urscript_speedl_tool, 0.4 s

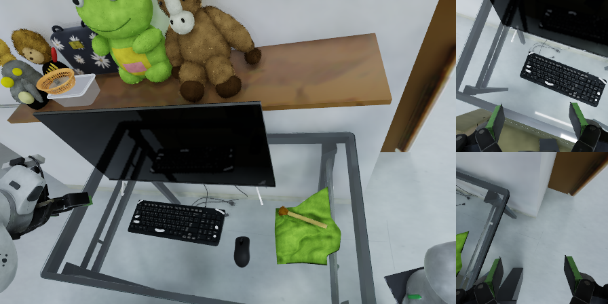R 470 519 460, -11 89 44, 97 1 22, 82. L -528 513 282, -10 87 48, 98 0 21, 87. Camera 910, -19 79 59, 97 24 0

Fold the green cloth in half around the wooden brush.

speedl(in_tool([-0.090, -0.288, 0.004, 0.13, -0.20, -0.44]), a=5) # right
rq_move(46) # right
speedl(in_tool([0.000, 0.000, 0.000, 0.00, 0.00, 0.00]), a=5) # left
rq_move(0) # left
